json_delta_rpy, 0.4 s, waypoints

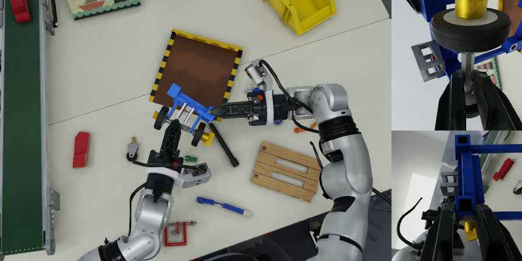R 351 -97 202, 28 96 -6, 33 -16 -93, 18. L 356 -19 182, 85 -52 -6, 1 14 -99, 10. Camera 78 37 947, 32 -11 -94, -33 -94 0

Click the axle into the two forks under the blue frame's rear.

{"right": {"position": {"x": -1.9, "y": 3.3, "z": 1.4}, "rotation": {"roll": 0.6, "pitch": 0.5, "yaw": 1.1}, "grip": 0.00}, "left": {"position": {"x": -6.4, "y": 5.3, "z": -1.6}, "rotation": {"roll": -0.3, "pitch": -0.2, "yaw": -0.3}, "grip": 0.00}}
